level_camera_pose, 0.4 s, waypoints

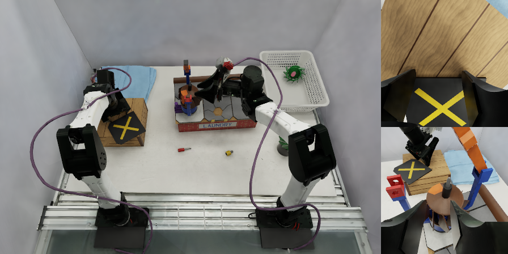R 8 677 560, -97 -1 25, 25 1 97, 36. L -349 841 562, -24 89 38, 84 -1 54, 69. Camera 958, -3 86 51, 100 4 0
R502669390403499525525501597036 L413710390476589538584499554069

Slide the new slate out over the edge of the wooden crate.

R498670394403493525525508597036 L413710394476590537584500555070
